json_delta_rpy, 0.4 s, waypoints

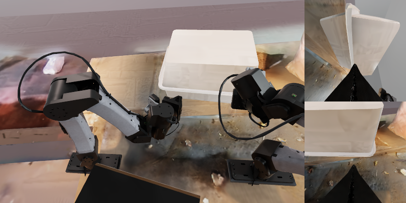R 203 -246 194, 78 -6 -63, -10 -100 -2, 0. L 222 -23 157, 92 -38 -14, 13 -6 99, 0. Camera -256 -7 704, 64 12 -76, 9 -99 -9

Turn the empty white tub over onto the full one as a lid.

{"right": {"position": {"x": 2.0, "y": 4.7, "z": -9.6}, "rotation": {"roll": -1.5, "pitch": -3.3, "yaw": -2.0}}, "left": {"position": {"x": 13.0, "y": 33.1, "z": 13.3}, "rotation": {"roll": -1.0, "pitch": -1.8, "yaw": 4.4}}}
